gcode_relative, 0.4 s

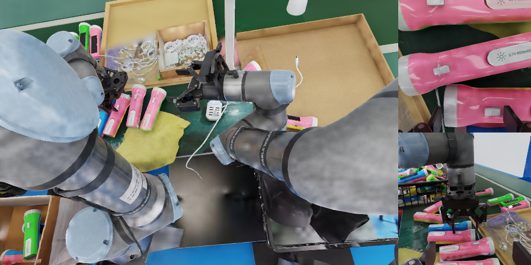R 418 245 211, 1 97 -26, 100 -1 0, 88. L 415 488 49, 8 0 -100, -100 5 -8, 73. Camera 77 -1 776, 35 21 -91, 26 -96 -12

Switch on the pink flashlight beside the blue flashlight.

T1 G91 G1 X0.0 Y0.0 Z0.0 A0.0 B0.0 C0.0 S87.1
T2 G91 G1 X0.0 Y0.1 Z0.9 A0.0 B0.0 C0.0 S53.7
